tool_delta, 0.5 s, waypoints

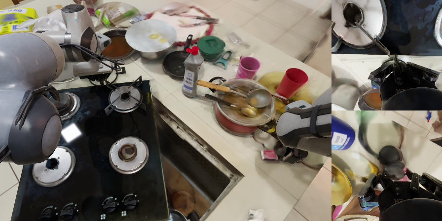R 433 729 307, 0 100 0, -39 0 -92, 74. L -281 713 618, 1 100 -1, -98 1 -17, 4. Camera 748, 0 84 55, 100 0 0

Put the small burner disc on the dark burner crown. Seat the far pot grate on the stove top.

R500502453500501500486 L482535495499500500496
